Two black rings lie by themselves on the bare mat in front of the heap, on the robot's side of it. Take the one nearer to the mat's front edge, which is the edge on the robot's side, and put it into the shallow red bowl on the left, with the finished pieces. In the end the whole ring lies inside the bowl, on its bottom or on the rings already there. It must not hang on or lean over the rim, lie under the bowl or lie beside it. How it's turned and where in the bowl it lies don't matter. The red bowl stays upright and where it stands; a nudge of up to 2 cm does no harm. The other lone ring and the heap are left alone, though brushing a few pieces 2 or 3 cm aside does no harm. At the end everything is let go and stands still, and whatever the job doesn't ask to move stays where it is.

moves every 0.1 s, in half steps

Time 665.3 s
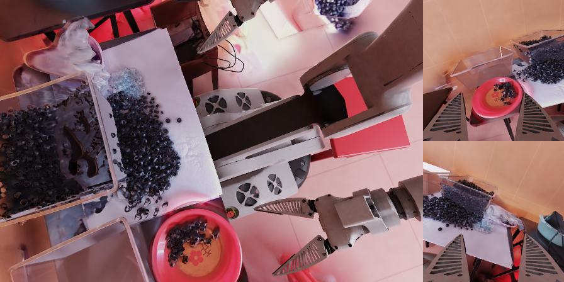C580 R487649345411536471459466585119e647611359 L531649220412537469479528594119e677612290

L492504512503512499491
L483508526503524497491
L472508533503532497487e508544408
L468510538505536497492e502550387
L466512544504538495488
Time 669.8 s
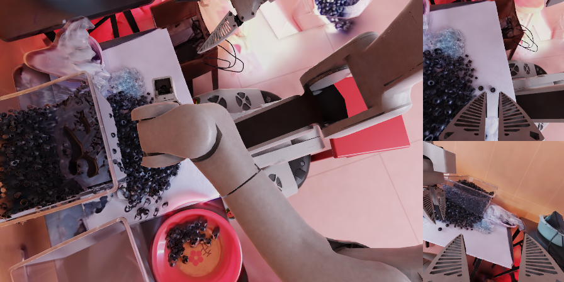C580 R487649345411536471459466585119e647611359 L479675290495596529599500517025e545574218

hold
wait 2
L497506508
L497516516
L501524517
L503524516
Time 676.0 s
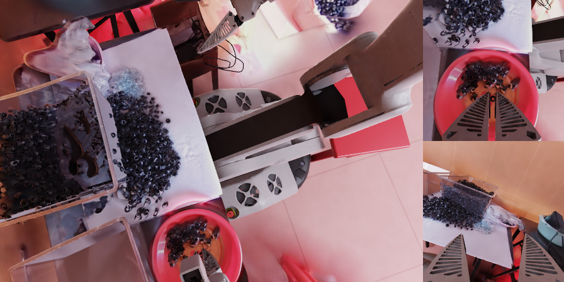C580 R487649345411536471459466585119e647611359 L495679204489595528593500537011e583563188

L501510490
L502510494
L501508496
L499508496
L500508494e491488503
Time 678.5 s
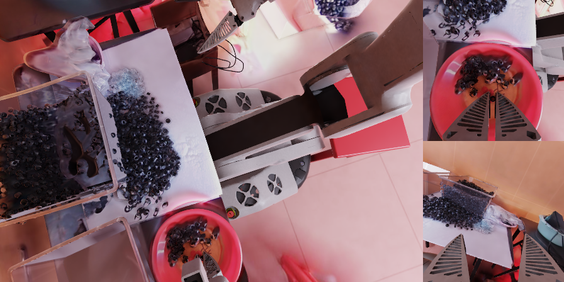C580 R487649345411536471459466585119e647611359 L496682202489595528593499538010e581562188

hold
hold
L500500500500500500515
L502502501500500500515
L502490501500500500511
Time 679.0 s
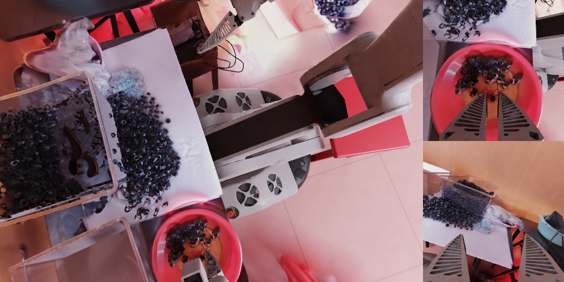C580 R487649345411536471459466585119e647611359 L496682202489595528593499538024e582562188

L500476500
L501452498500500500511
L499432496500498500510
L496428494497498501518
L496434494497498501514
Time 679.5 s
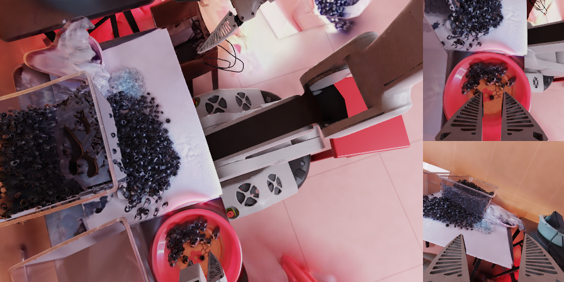C580 R487649345411536471459466585119e647611359 L496669203490595529593499537044e585557188

L497454495500498500513e505468504
L498470493500498500507e501472504
L489474494
L492486497
hold
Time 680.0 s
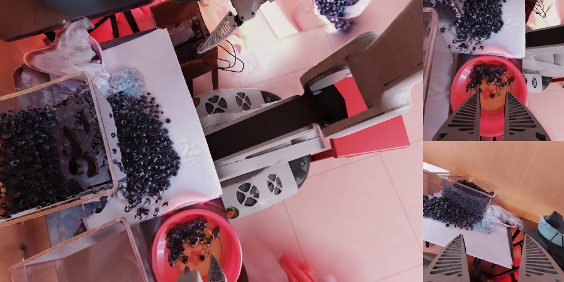C580 R487649345411536471459466585119e647611359 L496663202489595528592499538053e585553189

hold
hold
hold
hold
hold
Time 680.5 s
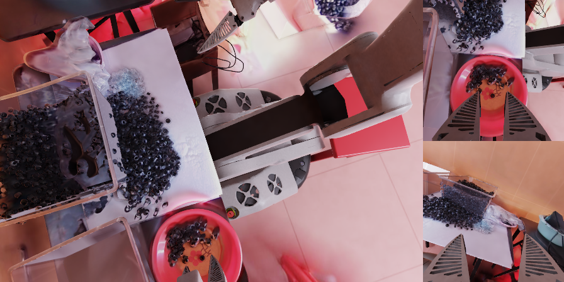C580 R487649345411536471459466585119e647611359 L496663202489595528592499538053e585553189

hold
hold
hold
hold
hold
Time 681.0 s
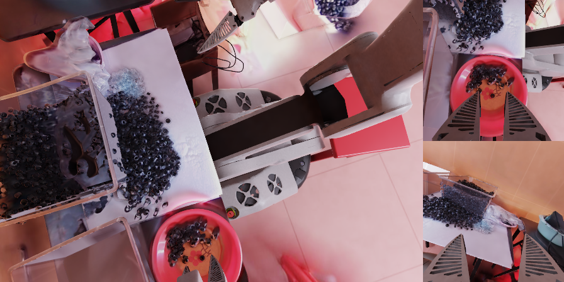C580 R487649345411536471459466585119e647611359 L496663202489595528592499538053e585553189

done
